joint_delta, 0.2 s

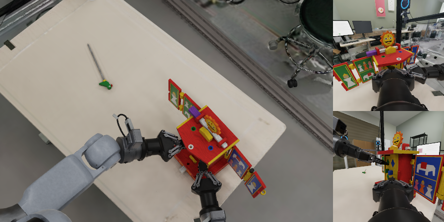R joints -42 79 -34 71 23 13 -5, 466 232 89, 57 81 -11, 82 -57 0, 0. L joints 86 -62 -43 -105 -18 13 30, 467 262 148, 82 -44 -37, -48 -88 0, 0. Camera 106 -6 1335, 28 31 -91, 74 -67 0

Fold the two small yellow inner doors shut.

R500501499499500501501500
